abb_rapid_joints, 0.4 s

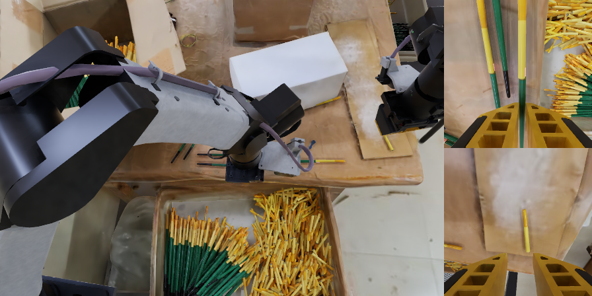R joints 8 131 86 -47 -3 -10, 395 -246 57, -4 7 -100, 30 -95 -7, 22. L joints -45 130 75 -28 -4 42, 296 30 26, 14 -3 -99, -99 -6 -14, 5. Camera 58 5 651, 39 12 -91, 14 -99 -7
T_ROB_R: MoveAbsJ [7.5,130.9,85.8,-46.8,-3.3,-9.8], vmax, fine, tool0;
T_ROB_R: g_MoveTo 22.3;
T_ROB_L: MoveAbsJ [-45.4,130.0,74.7,-28.0,-4.0,41.5], vmax, fine, tool0;
T_ROB_L: g_MoveTo 4.7;

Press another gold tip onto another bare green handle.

T_ROB_R: MoveAbsJ [8.4,134.1,87.1,-47.3,0.8,-12.0], vmax, fine, tool0;
T_ROB_R: g_MoveTo 22.8;
T_ROB_L: MoveAbsJ [-45.7,132.9,72.8,-27.4,-7.4,42.0], vmax, fine, tool0;
T_ROB_L: g_MoveTo 17.5;
